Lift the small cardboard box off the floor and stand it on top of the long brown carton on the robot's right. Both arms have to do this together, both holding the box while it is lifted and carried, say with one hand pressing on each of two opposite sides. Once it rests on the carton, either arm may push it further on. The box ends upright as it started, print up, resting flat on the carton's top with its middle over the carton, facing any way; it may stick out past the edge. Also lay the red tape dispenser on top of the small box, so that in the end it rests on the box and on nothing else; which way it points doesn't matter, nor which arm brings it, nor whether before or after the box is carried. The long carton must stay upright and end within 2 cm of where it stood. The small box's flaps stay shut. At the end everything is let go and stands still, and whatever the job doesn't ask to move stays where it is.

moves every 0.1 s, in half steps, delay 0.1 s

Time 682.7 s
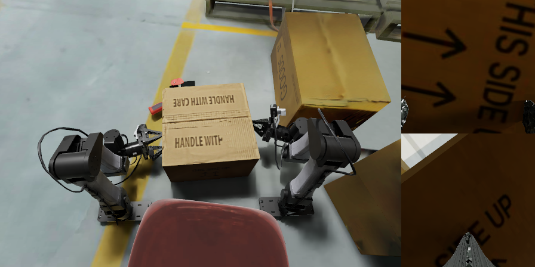C563 R546688363408504539535556575000 L465695344595508531502402518094

R487492492504492499500 L521498493500510500500
R487492492504492499500 L521498493502510500500
R489492491504492499500 L521498493502510500500
R489492491504492499500 L522498495502510500500
R489494491504492499500 L521498493500510500500
R489492491504492499500 L521498493502510500500
R489492491504492499500 L521498493502510500500
R489492491504492499500 L521498493502510500500
R489492491504492499500 L521498493500510500500
R486494486504488499500 L522498487502512498500
R483494480502486500500 L524496483502514498500
R480494474502484500500 L523494479502518498500
R480494472502482500500 L523494477502518498500
R480494472502482500500 L523494477502518498500
R480494472502482500500 L523496477502518498500
R480494472502482500500 L523496477502518498500
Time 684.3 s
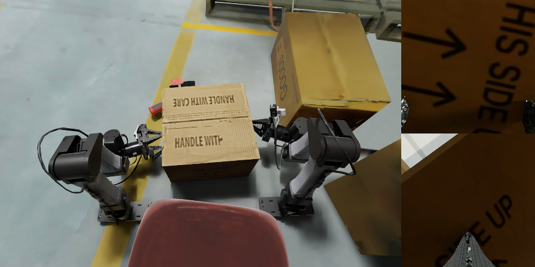C563 R546688363408504539535556575000 L465695344595508531502402518094

R480494474502482500500 L523496477502518498500
R480494474502484500500 L523494477502518498500
R480494472502482500500 L523496477502518498500
R483488476508484499500 L522488481508518497500
R483480478514484498500 L520480483514518498500
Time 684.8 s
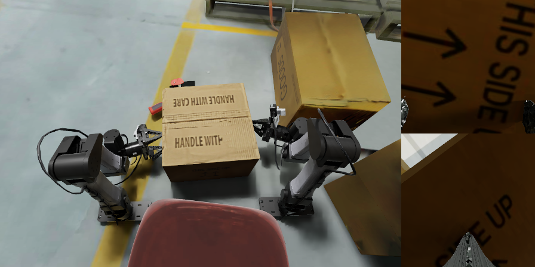C563 R546688363408504539535556575000 L465695344595508531502402518094

R483480478514484498500 L520480483514518498500
R483482478514484498500 L520480483514518498500
R483482478514484498500 L520482483514518498500
R483482478514484498500 L520482483514518498500
R483482478514484498500 L520482483514518498500
R483482478514484498500 L520480481514518498500
R483482478514484498500 L520480483514518498500
R483482478514484498500 L520482483514518498500
R483482478514484498500 L520482483514518498500
R483482478512484498500 L520482483514518498500
R483482478512484498500 L520482483514518498500
R483482478512484498500 L520482483514518498500
R483482478512484498500 L520482483514518498500
R483482478514484498500 L520482483514518498500
R483482478514484498500 L520482483514518498500
R483482478512484498500 L520482483514518498500
R483482478514484498500 L520482483514518498500
R483482478512484498500 L520482483514518498500
R483482478512484498500 L520482483514518498500
R483482478512484498500 L520482483514518498500
R483482480512484498500 L520482483514518498500
R483482480514484498500 L520482483514518498500
R483482480514484498500 L520482483514518498500
R475486467506478501500 L518484483508514499500
R467488454500472502500 L518488485502510498500
R463484449504468501500 L520484483504512499500
R460482441508462501500 L524480483508516499500
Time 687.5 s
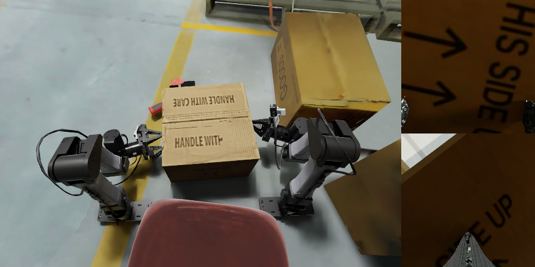C563 R546688363408504539534558574000 L465695344594509532503402519094

R460466443512462500500 L524464483510516499500
R462452445518464500500 L524448485514518498500
R462436447524464499500 L524434485518518498500
R464422446532464498500 L526422484522522497500
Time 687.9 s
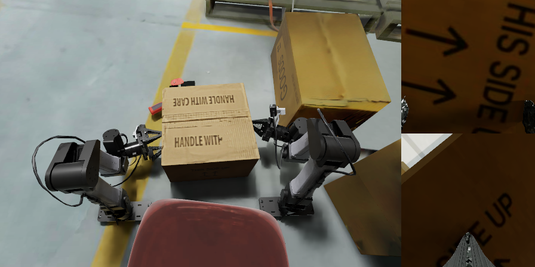C563 R546687363408504539533561572000 L465694344594510534503402522094

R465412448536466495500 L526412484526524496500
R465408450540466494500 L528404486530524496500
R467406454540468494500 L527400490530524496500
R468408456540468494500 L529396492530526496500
